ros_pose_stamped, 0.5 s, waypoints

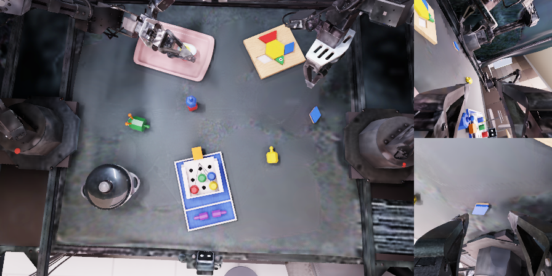R 160 -269 92, -32 1 -95, 69 -68 -24, 49. L 191 58 125, -42 -91 1, -30 15 94, 37. Camera -104 4 708, 15 1 -99, 4 -100 0
right_pose: {position: {x: 0.1603, y: -0.2693, z: 0.0917}, orientation: {x: -0.905, y: -0.395, z: 0.144, w: 0.069}}
right_gripper: {position: 0.0492}
left_pose: {position: {x: 0.1914, y: 0.0583, z: 0.1247}, orientation: {x: 0.652, y: -0.266, z: -0.033, w: 0.709}}
left_gripper: {position: 0.0371}

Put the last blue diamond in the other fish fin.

right_pose: {position: {x: 0.1113, y: -0.2872, z: 0.0805}, orientation: {x: -0.944, y: -0.233, z: 0.233, w: -0.031}}
right_gripper: {position: 0.0500}
left_pose: {position: {x: 0.1916, y: 0.0582, z: 0.1245}, orientation: {x: 0.653, y: -0.266, z: -0.034, w: 0.709}}
left_gripper: {position: 0.0379}
